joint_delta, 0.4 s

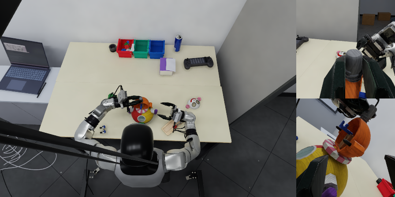R joints -30 -38 18 31 44 -56 73, 286 -92 178, 18 96 20, 73 -26 63, 64. L joints -55 61 -40 -4 -72 8 -41, 311 20 248, 20 -98 -1, -98 -20 -2, 18. Camera -110 -47 1058, 47 3 -88, 2 -100 -2

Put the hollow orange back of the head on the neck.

R500500500500500500500501 L502499499502501495497513
